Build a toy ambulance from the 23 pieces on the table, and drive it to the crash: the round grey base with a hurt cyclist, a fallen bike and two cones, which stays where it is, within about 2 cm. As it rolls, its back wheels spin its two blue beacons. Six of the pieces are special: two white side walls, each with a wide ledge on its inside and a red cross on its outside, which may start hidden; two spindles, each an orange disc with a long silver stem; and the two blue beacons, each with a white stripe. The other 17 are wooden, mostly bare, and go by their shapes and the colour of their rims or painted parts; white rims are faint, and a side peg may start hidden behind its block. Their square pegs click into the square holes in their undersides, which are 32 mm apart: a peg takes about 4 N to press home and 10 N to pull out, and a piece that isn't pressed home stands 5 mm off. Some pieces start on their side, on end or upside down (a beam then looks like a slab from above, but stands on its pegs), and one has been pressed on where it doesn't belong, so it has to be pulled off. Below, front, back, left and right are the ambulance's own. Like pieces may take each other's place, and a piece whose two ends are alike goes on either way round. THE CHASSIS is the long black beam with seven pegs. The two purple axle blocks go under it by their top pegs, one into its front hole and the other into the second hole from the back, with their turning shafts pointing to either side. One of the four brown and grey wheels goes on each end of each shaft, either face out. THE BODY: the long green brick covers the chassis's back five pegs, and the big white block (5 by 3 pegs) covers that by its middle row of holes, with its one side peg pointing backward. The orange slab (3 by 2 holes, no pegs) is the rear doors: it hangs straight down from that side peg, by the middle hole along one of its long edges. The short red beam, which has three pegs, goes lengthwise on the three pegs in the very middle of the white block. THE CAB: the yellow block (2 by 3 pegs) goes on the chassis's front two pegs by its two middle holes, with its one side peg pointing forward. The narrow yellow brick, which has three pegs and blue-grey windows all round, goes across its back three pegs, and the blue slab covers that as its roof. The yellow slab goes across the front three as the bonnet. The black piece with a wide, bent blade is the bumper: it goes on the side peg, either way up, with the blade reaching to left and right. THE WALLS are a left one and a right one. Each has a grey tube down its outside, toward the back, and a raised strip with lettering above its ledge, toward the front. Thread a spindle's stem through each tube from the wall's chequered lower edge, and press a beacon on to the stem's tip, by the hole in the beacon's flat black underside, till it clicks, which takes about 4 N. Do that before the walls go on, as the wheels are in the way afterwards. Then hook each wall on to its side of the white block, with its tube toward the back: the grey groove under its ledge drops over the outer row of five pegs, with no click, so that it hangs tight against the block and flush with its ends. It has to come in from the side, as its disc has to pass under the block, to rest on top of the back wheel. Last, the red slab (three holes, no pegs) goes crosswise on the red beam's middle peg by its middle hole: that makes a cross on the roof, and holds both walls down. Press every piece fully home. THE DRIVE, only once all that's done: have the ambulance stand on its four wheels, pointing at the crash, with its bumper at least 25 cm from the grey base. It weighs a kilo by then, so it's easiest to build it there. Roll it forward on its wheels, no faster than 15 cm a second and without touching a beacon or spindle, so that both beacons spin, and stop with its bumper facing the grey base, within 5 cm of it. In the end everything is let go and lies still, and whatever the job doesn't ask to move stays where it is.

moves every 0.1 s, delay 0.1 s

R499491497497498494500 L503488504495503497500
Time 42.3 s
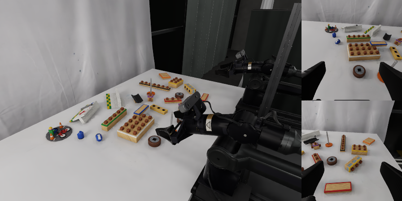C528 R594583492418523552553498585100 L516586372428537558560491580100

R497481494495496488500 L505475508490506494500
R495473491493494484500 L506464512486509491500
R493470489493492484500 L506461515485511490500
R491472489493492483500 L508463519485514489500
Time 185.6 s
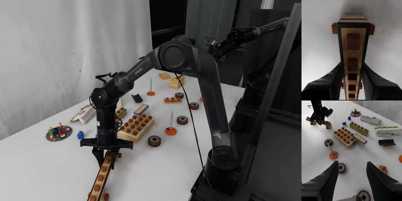C528 R552571450421552468468508594049 L468618356498597474600501495031

L508510497499500495490
L508510497499500495490
L508510498499500495490
L508510498499500495490
L508510498499500495490
L508510497499500495490
L508510497499500495490
L505506499499500497490
L502503500500500498490
L501501500500500499490
L499499500
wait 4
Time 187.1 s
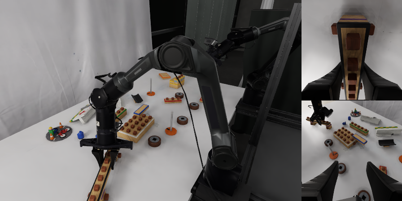C528 R552571450421552468468508594049 L468618356498596474600500494031

hold
hold
hold
hold
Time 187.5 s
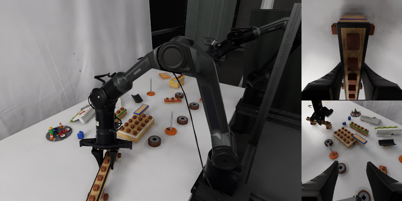C528 R552571450421552468468508594049 L468618356499596473600499494031

R494509509501501494521 L500486500500500501490
R487519518503502488521 L500472500
R485524525504502484511 L501464512504501502490
R487524526505502484500 L501460525508502503490
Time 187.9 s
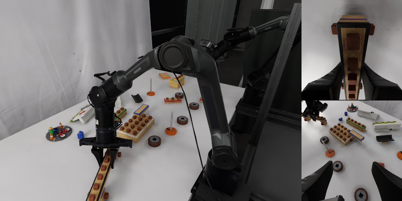C528 R549577455426561472472509595069 L468614356500596473600499495031

R490522524505501485500 L502464532510502503490
R493521525504502486500 L505470539512503502490
R494520526504503487500 L507473544513504502490
R495520527504503487500 L508475547514505502490
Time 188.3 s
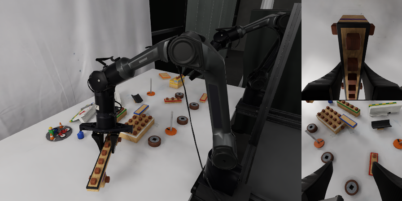C528 R547584462435572476475509596069 L469606364499598482600500495031

R497514519503502490500 L506480536510504502490
R498514521503503490500 L507480536511505502490
R498516524504503489500 L508478539512505501490
R497519529504504487500 L510476545514506501490
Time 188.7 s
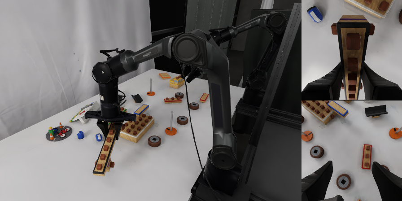C528 R546591470445581481481509598069 L471601377499600495600501491031

R499514522504503490500 L508479536511505502490
R500514523504503490500 L509479536511505502490
R501515525504504490500 L511478538513505501490
R501518531504505488500 L513475544515506501490
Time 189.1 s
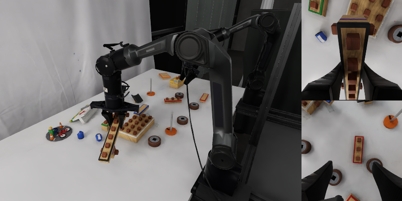C528 R545597478454588487485507599069 L473597387499600506599501487031

R501513524504504491500 L511479535512505502490
R502514525504504490500 L512478536512505502490
R503515528505504489500 L513477538513506501490
R504519533505505488500 L515474545515507501490
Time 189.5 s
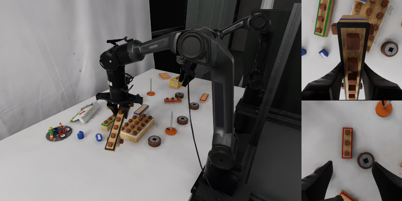C528 R546603487464593492491505599069 L477593398501598518599502483031

R504513525504504491500 L513478535512505501490
R502516517503503494500 L515478535512505501490
R500520510502501496500 L517476537513505501490
R498526509502501498500 L519473543516506501490
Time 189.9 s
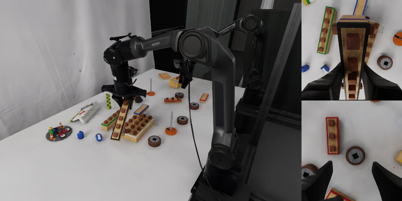C528 R547609492472596496495503600069 L480590406504596528598502480031

R497519508 L515476534513505501490
R499511505 L516476534513505501490
R500503503 L519475536514505501490
R501500502 L522473542516506500490
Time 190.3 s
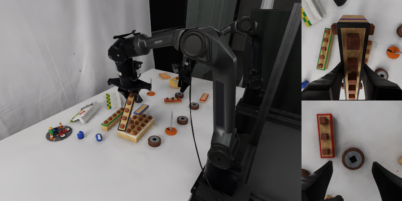C528 R546615494473596497496502600069 L486585417509592539597502475031

R501500502 L517476533514505501490
R501501502 L517475533514504501490
L519474535515503501490
L524472541517504500490
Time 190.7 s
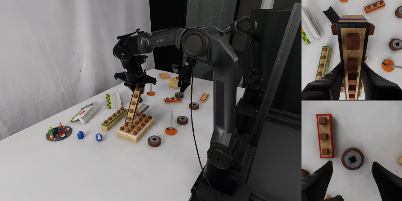C528 R546615494473596498496501600069 L492581426514586549596502470031

L519475532514503500490
L521476531514503499490
L523476531514502499490
L525476533515502498490
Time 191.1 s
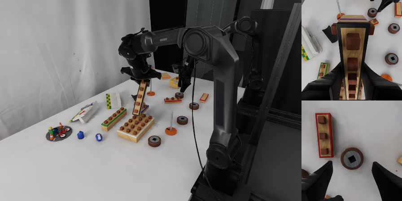C528 R547615494473596498496501600069 L498576436518579559595502467031

L523478529513502498490
L521482523511502498490
L518486519509501498490
L516489516508500498490
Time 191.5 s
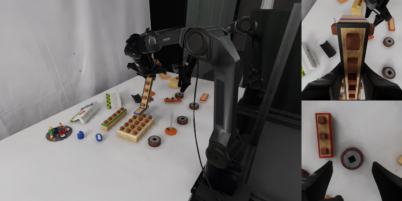C528 R547615494473596498496501600069 L504573443523572566594502465031

L514490514507499498490
L512490512506499499490
L511490511506500499490
L511490510506500499490
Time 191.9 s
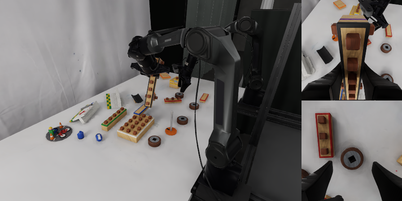C528 R547615494473596498496501600069 L507573446525568569594500465031

L511490510506500499490
L510491509505499499490
L508491508504499500490
L506491506504499501490
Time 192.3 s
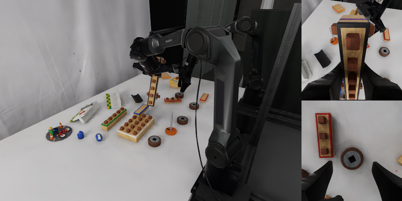C528 R547615494473596498496501600069 L509573447527566570594499465031

L504491504503499501490
L504491504503500501490
L503491504503500501490
L504491503503500501490
L503491503503500501490
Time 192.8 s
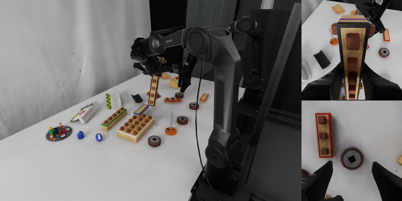C528 R547615494473596498496501600069 L510573448527565571594499465031

L502493502
L501496501
hold
hold
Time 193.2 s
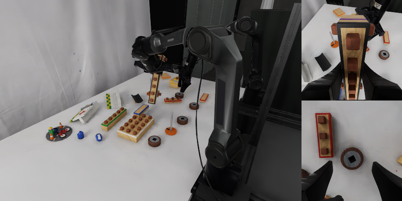C528 R547615494473596498496501600069 L511571449527564572594500465031

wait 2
R499507498
R498515497499499499500
R498513497
R497513497
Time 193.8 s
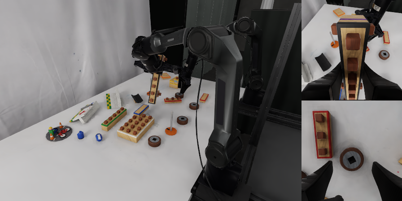C528 R547617495474597498495501600069 L511571449527564572594500465031

R496512496
R496512496500500501500
R497509496
R497507496
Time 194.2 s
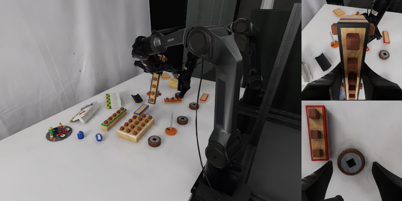C528 R547622495475597498495500600069 L511571449527564572594500465031

R496506496
R496508495
R496508495
R497508495
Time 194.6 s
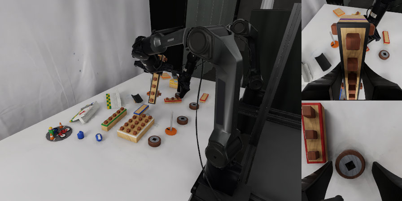C528 R546625495475597499495500600069 L511571449527564572594500465031

R497505495
R497502495
R498500495
R498500495
